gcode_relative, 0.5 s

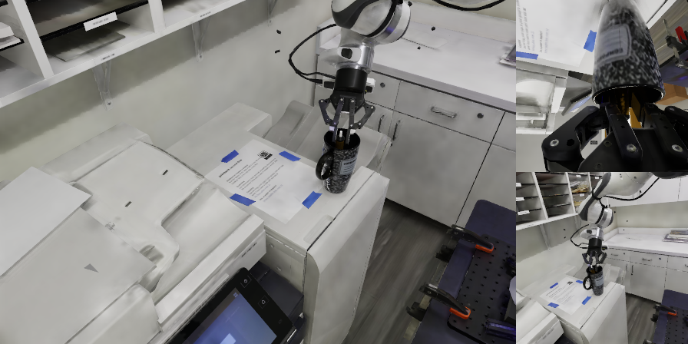R 513 -25 160, -24 68 -70, -94 -33 1, 27. Camera 220 717 744, 44 -60 -66, -82 -58 -2

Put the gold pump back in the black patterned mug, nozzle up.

G91 G1 X0.4 Y0.2 Z0.0 A0.0 B0.0 C0.0 S40.0
